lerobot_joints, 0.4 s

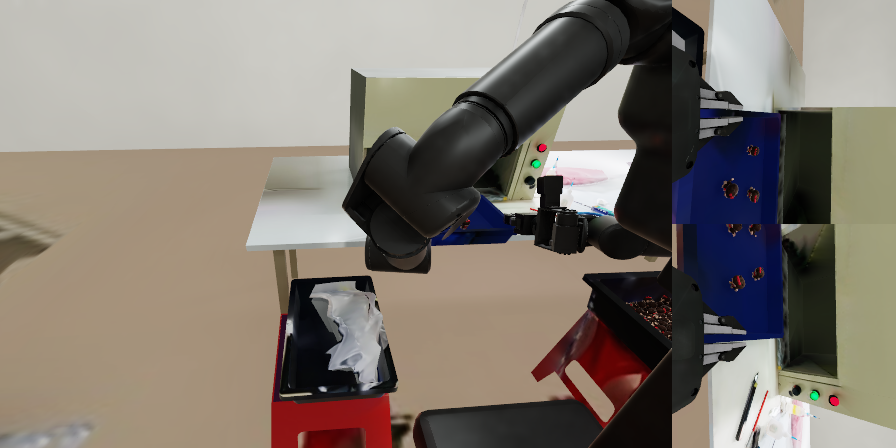R joints 1 -15 62 -94 -22 -3 -62, 340 10 52, 93 -2 -36, -3 -100 0, 13. L joints 35 53 -16 -98 44 -26 21, 340 388 51, 94 3 -35, 4 -100 0, 13. Camera -414 577 495, 86 -6 -51, -7 -100 0
{"right_j1.pos": 0.9, "right_j2.pos": -15.5, "right_j3.pos": 62.1, "right_j4.pos": -94.1, "right_j5.pos": -21.6, "right_j6.pos": -3.1, "right_j7.pos": -62.0, "right_grip.pos": 12, "left_j1.pos": 35.0, "left_j2.pos": 52.8, "left_j3.pos": -16.5, "left_j4.pos": -98.2, "left_j5.pos": 44.1, "left_j6.pos": -26.0, "left_j7.pos": 20.7, "left_grip.pos": 13}

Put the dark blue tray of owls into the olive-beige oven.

{"right_j1.pos": 0.8, "right_j2.pos": -16.8, "right_j3.pos": 62.3, "right_j4.pos": -97.0, "right_j5.pos": -22.3, "right_j6.pos": -1.6, "right_j7.pos": -62.9, "right_grip.pos": 0, "left_j1.pos": 36.4, "left_j2.pos": 54.3, "left_j3.pos": -15.8, "left_j4.pos": -100.5, "left_j5.pos": 44.6, "left_j6.pos": -25.6, "left_j7.pos": 22.1, "left_grip.pos": 0}
